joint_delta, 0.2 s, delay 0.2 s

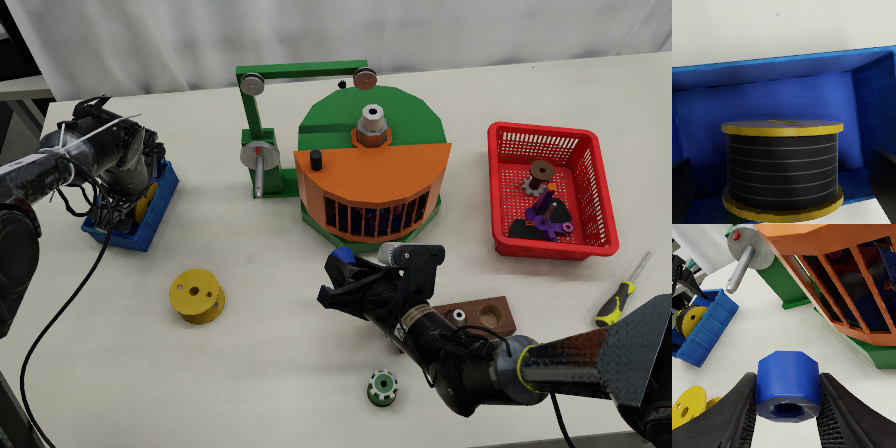R joints 56 105 -30 25 -49 32, 284 6 118, 74 56 -38, 26 -75 -60, 30. L joints -3 118 -77 24 42 -93, 438 336 65, 25 25 -94, 94 -30 17, 93. Camera -6 8 716, 51 1 -86, -1 -100 -2

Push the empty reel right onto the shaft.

R500500500500500500489 L527409530305575601501
